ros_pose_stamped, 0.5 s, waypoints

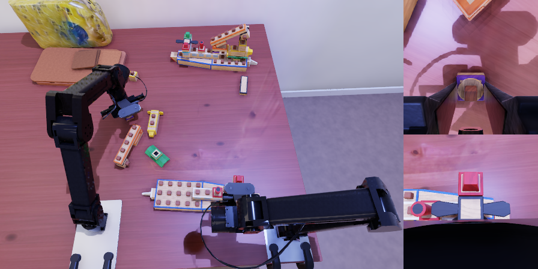R 76 -146 85, 50 0 -87, -1 -100 0, 31. L 413 279 15, 0 0 -100, -53 85 0, 31. Camera -110 -43 851, 47 2 -88, 4 -100 0
right_pose: {position: {x: 0.0764, y: -0.1460, z: 0.0853}, orientation: {x: -0.966, y: 0.005, z: -0.260, w: 0.000}}
right_gripper: {position: 0.0313}
left_pose: {position: {x: 0.4134, y: 0.2787, z: 0.0150}, orientation: {x: 0.274, y: -0.962, z: 0.000, w: 0.001}}
left_gripper: {position: 0.0308}

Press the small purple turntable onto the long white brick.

right_pose: {position: {x: 0.0765, y: -0.1459, z: 0.0857}, orientation: {x: -0.966, y: 0.005, z: -0.259, w: 0.000}}
right_gripper: {position: 0.0491}
left_pose: {position: {x: 0.4133, y: 0.2785, z: 0.0149}, orientation: {x: 0.274, y: -0.962, z: 0.000, w: 0.001}}
left_gripper: {position: 0.0000}
